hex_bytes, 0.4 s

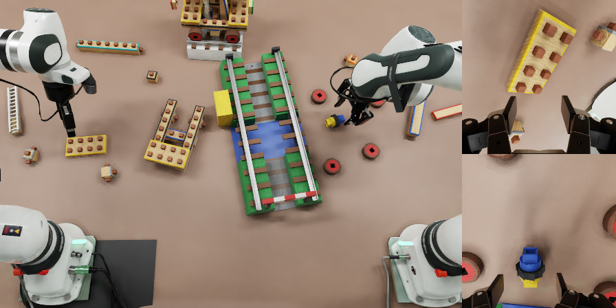R 347 971 499, -24 97 -9, 33 0 -95, 67. L -508 952 440, -9 84 -53, 51 -41 -75, 55. Camera 1035, -1 94 35, 100 1 0

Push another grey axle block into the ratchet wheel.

7FC7FB8038008008003F552C59891673B6D5201603
